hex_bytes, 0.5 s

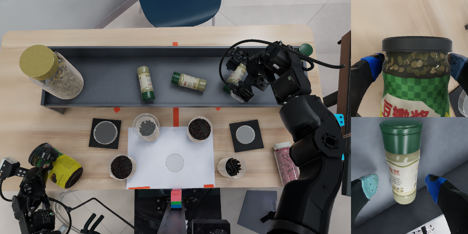R 187 702 280, -20 96 20, -84 -28 48, 61. L -438 801 34, -29 77 56, 49 -38 78, 79. Camera 848, -1 98 20, 100 1 0

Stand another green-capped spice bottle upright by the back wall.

8008008008008008005787619094B7738A01ABD4EE
